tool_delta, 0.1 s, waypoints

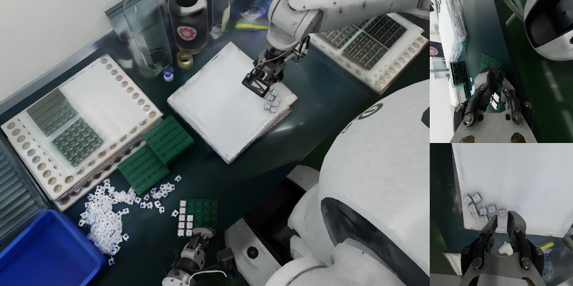R 144 731 418, -15 97 -19, -78 0 63, 20. L -21 806 -11, 37 57 73, 22 71 -67, 0. Camera 819, 0 95 30, 100 0 0

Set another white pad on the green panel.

R498499512501500499499 L500501500500499499501
